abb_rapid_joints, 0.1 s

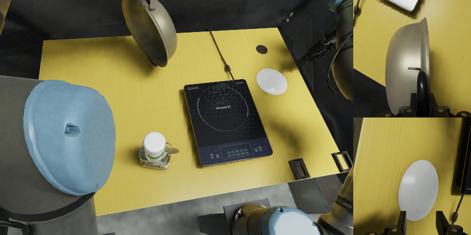R joints -124 -152 -34 -121 120 122, 584 -696 88, -19 71 -68, -18 66 73, 40. L joints -104 -123 -46 -95 85 135, 681 -30 355, 6 -11 -99, -49 86 -12, 16. Camera 85 2 762, 41 -15 -90, -17 -98 9
T_ROB_R: MoveAbsJ [-123.6,-152.2,-34.1,-120.9,119.7,121.5], vmax, fine, tool0;
T_ROB_R: g_MoveTo 40.1;
T_ROB_L: MoveAbsJ [-104.2,-123.0,-46.0,-94.6,85.2,135.5], vmax, fine, tool0;
T_ROB_L: g_MoveTo 15.9;

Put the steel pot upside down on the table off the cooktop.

T_ROB_R: g_MoveTo 39.7;
T_ROB_L: MoveAbsJ [-103.7,-121.6,-48.9,-93.0,85.1,135.9], vmax, fine, tool0;
T_ROB_L: g_MoveTo 0.0;
